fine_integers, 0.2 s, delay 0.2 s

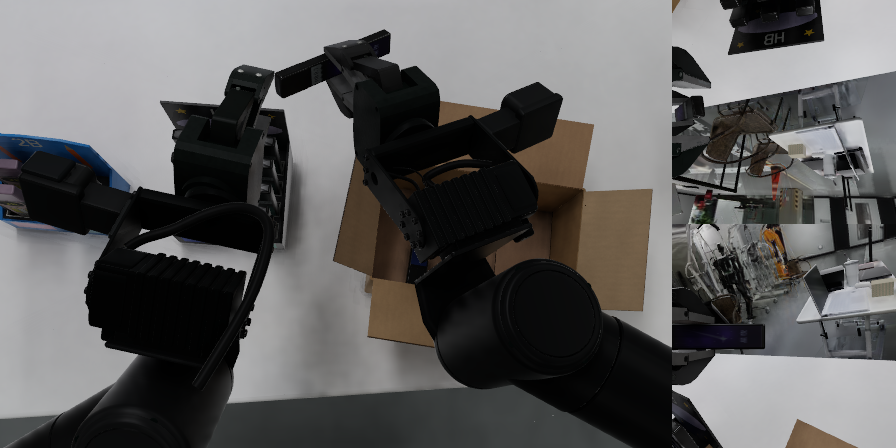R 613 17 242, 78 42 -47, -51 -2 -86, 23. L 560 94 281, 85 -18 -50, 48 -13 86, 41. Camera 326 28 803, 24 -1 -97, 0 -100 0
61251,1654,24238,-16711,12731,-5151,2252,56043,9429,28089,17357,13668,8156,4120

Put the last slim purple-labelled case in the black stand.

62029,2635,24468,-15809,13076,-5179,996,56426,9215,28304,16717,14111,7906,4248
